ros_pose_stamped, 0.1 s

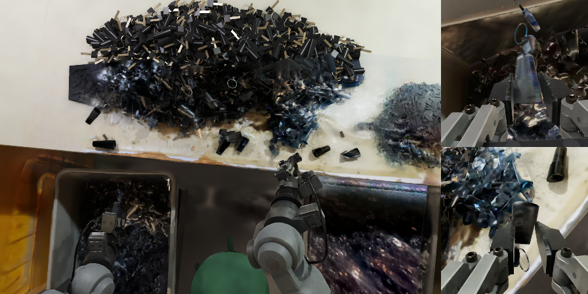R 787 -227 71, 64 -20 -74, -68 -60 -41, 23. L 607 282 -135, 52 14 -84, 2 -99 -15, 24. Camera 684 -36 947, 14 0 -99, 9 -100 1
right_pose: {position: {x: 0.7874, y: -0.2267, z: 0.0711}, orientation: {x: -0.824, y: 0.440, z: -0.351, w: 0.064}}
right_gripper: {position: 0.0229}
left_pose: {position: {x: 0.6066, y: 0.2821, z: -0.1348}, orientation: {x: -0.960, y: 0.010, z: -0.271, w: 0.074}}
left_gripper: {position: 0.0244}

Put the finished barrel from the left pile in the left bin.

right_pose: {position: {x: 0.7717, y: -0.1924, z: 0.0694}, orientation: {x: -0.839, y: 0.410, z: -0.351, w: 0.073}}
right_gripper: {position: 0.0000}
left_pose: {position: {x: 0.5908, y: 0.2785, z: -0.1605}, orientation: {x: -0.961, y: 0.009, z: -0.267, w: 0.073}}
left_gripper: {position: 0.0000}
